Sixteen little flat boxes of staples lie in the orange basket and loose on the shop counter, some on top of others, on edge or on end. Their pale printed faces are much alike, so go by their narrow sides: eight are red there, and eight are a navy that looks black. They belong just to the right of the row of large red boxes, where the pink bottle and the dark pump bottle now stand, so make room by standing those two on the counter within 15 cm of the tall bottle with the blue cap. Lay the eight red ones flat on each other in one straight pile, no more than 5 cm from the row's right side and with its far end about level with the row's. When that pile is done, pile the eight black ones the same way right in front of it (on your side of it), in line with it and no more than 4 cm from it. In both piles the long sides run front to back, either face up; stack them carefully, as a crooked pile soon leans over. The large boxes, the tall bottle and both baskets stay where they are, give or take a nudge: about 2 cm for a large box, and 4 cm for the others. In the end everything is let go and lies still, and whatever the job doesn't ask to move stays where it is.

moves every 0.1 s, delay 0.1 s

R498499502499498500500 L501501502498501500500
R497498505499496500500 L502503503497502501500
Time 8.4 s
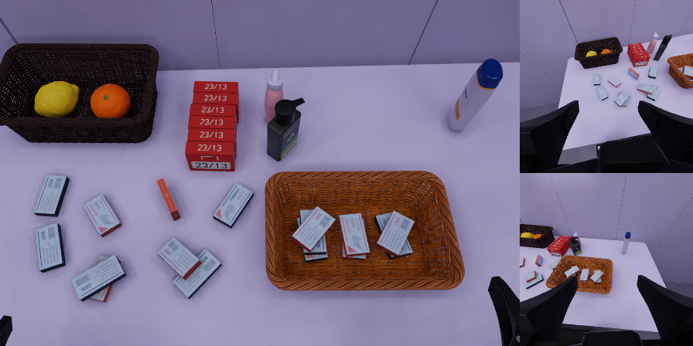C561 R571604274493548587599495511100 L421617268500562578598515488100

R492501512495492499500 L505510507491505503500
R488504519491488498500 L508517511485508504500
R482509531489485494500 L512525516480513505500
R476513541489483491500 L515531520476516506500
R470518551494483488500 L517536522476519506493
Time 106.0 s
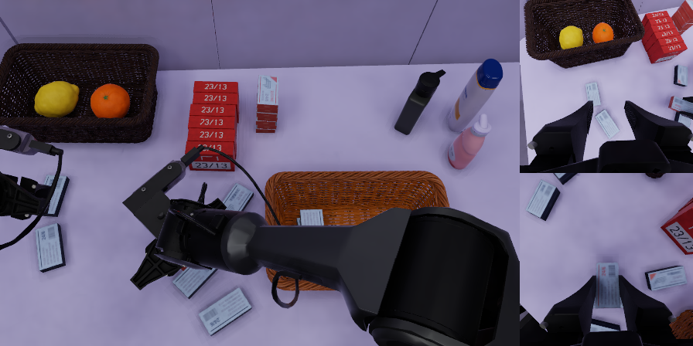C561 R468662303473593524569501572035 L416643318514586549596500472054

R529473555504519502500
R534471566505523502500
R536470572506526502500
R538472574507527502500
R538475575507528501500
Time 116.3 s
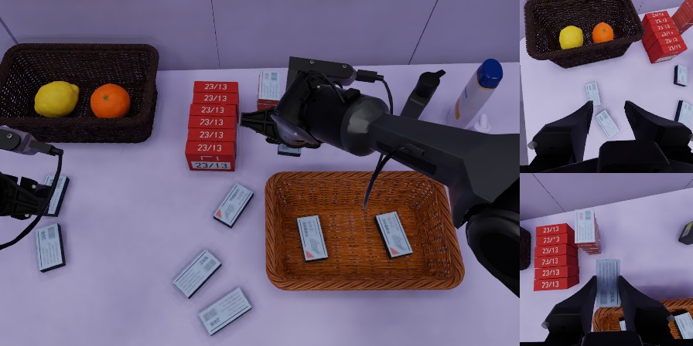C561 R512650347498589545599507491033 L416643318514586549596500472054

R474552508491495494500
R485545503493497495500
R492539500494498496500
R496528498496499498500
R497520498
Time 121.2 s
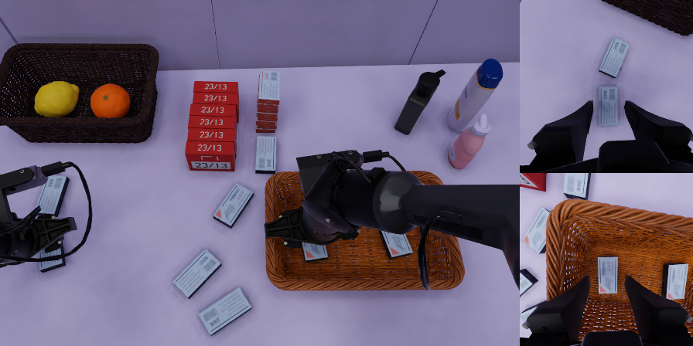C561 R523664308498598518599499516058 L412666305492593535595496531054

R501504500
R500508500
R500515501
R500520501
R499517501500500501495
R499513501500500501495
R499506502500500501492
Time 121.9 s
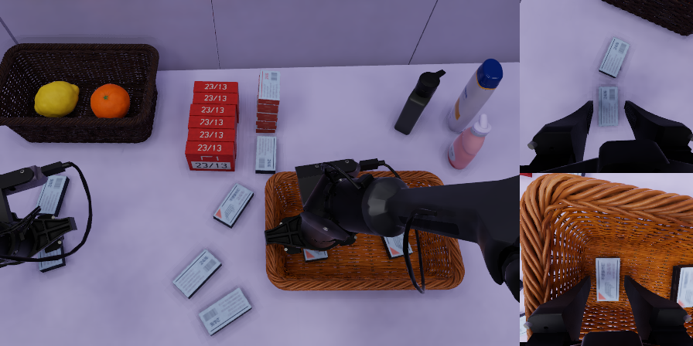C561 R523670307498599517599499516055 L412666305492593535595496531054

R500503502500500501494
R501501502500500500492
R501501501500500500494
R500501500500500500487
R500500501500500500489
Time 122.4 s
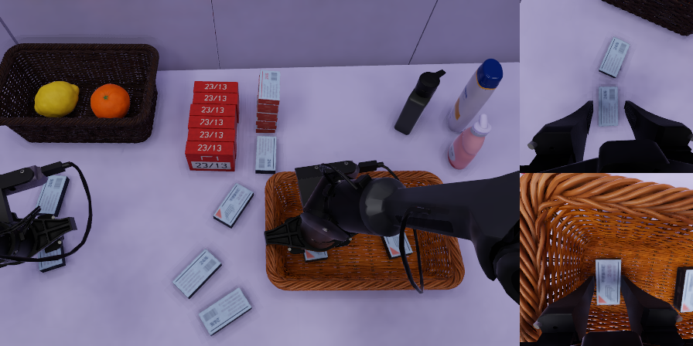C561 R523671308498599517599499516041 L412666305492593535595496531054

R500495501501500501494
R500489501503500502500
R500484501504500503500
R499479502505500504500
R497483503504500504500
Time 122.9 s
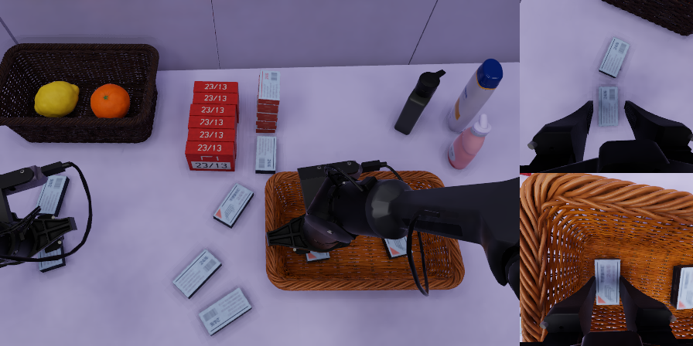C561 R524669307497598518599500516035 L412666305492593535595496531054

R497488502503500503500
R497493502
R497494502
R497494502
R497494502
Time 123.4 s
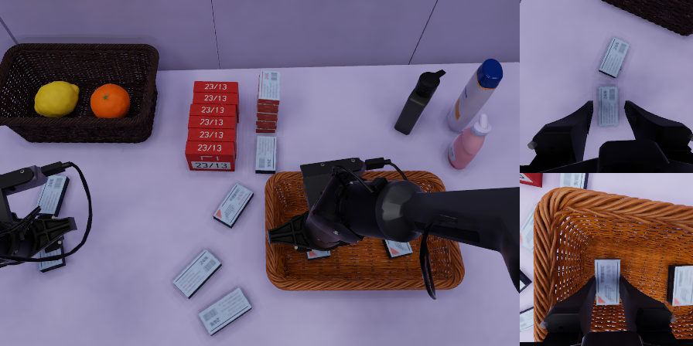C561 R523667307495598520599501516035 L412666305492593535595496531054

R497495502
R498497501
hold
hold
hold
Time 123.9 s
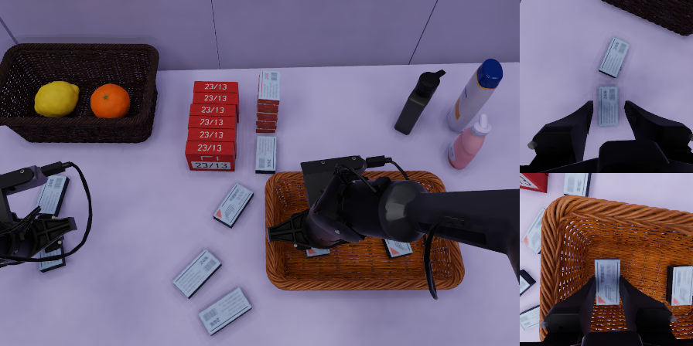C561 R523666308494598521599502516035 L412666305492593535595496531054

hold
R500495501 L500504500500500501500
R500490502502500501500 L500508499
R497476508504501503500 L501515499499499502500
R494466514506503505500 L501520499498499503500
R488456530507505505500 L500517499498499503500
R482450543507507505500 L499512499
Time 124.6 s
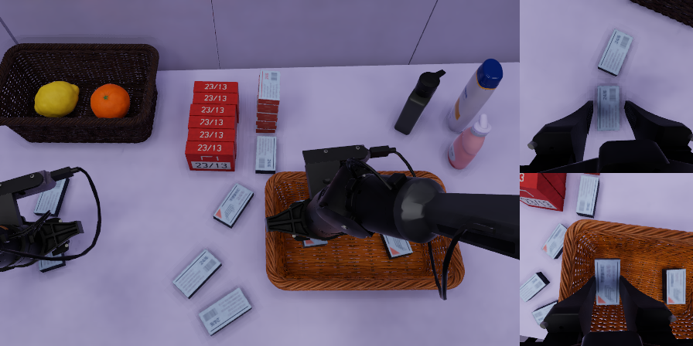C561 R521658311490596527599506515035 L413671305490594534595499532054

R476454556504509503500 L499506499499500501494
R474462562501509501500 L499503499500500501494
R474485562497508499500 L500502499500500501492
R476504559494507497500 L500501499500500501495
R481529548490506495500 L500501499500500500487
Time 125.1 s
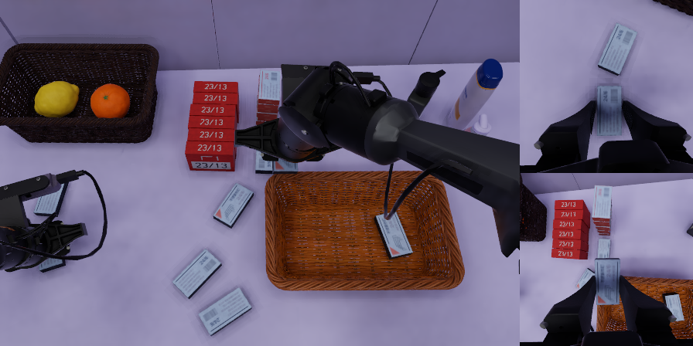C561 R510642336489593535599510504035 L412673305488594533595500532045

R485546539488505493500 L499501498499500500489
R491554523487504493500 L499498499500500500494
R496556512487502493500 L499496499501500500500
R499548504489501495500 L500490499504500500500
R500540501492500496500 L500484500506500500500
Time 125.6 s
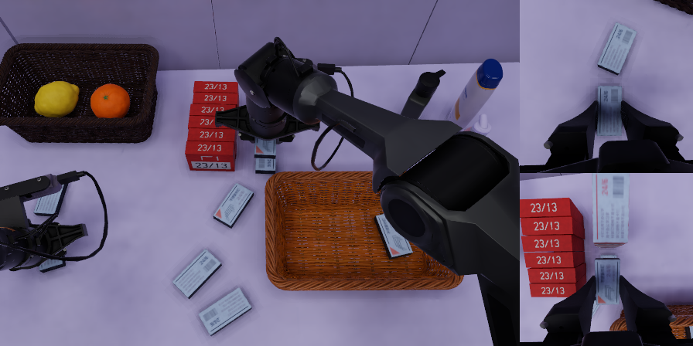C561 R504660350499597522600502496035 L412673305488594533595501532035

R501527500495500498500 L499483502506499500500
R501518500 L499485503506499500500
R500510500 L499490502504499500500
R500505500 L499494501
R499503501 L499496502
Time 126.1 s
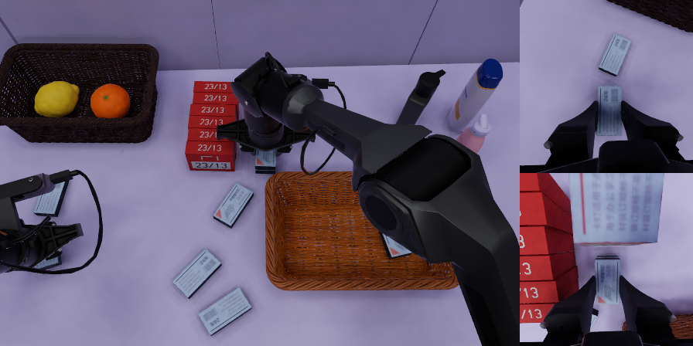C561 R504668350502598517600499496035 L413668305488592538595499532035

R499503501 L499496502
R499503501 L499496502
R499503501 L499496503
R499503500 L499498502
R500502500
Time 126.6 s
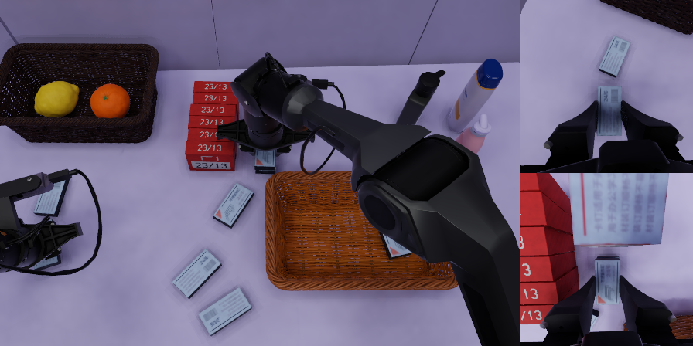C561 R504669350501599517600499496035 L413668305488591539595499532035

hold
hold
hold
R500500500500500500519 L504499502499501498500
R500501500500500500519 L509498504498501496500
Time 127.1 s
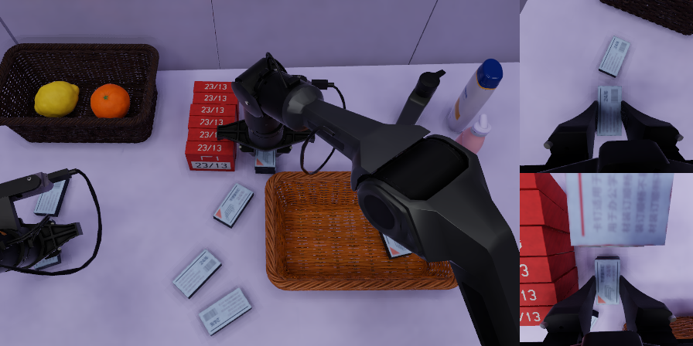C561 R504669350501599517600499496039 L413668305488591539595498532035

R500501500500500500511 L521494510497503493500
L531491515496505491500
R500495499 L547486522494509489500
R500490499 L558483525493512489500
R502476498501500501500 L568481529492514491500
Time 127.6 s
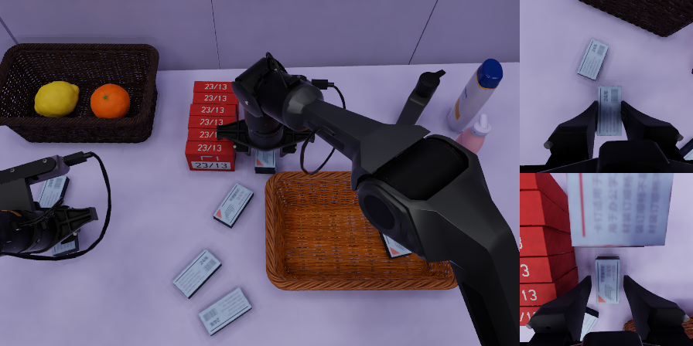C561 R504669350501599517600500496053 L423664311500593536596490526035

R504463496502500502500 L572481529491516495500
R519453485 L573482529492516500500
R534453473500499499500 L572482529493514503500
R551466460497498497500 L571484529496511505500
R560478454496496497500 L570485530498509507500
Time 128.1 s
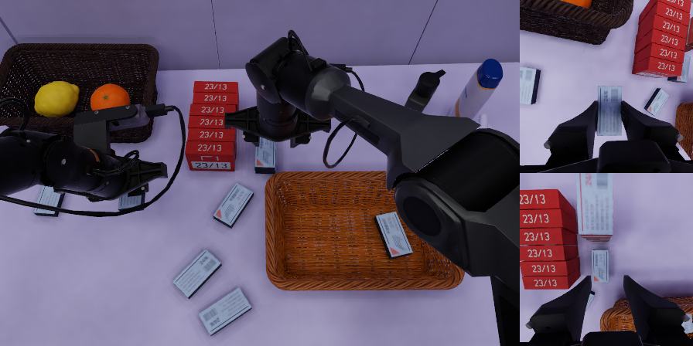C561 R510654345499598519600501497053 L453655325511595529599487506035

R564491452497493498500 L570487530501507507500
R564500451499490499500 L570489531503506507500
R562507452501487500500 L570494532505504505500
R560511453503485501500 L570497532506502504500
R557517455504486501496 L564506530506500503500
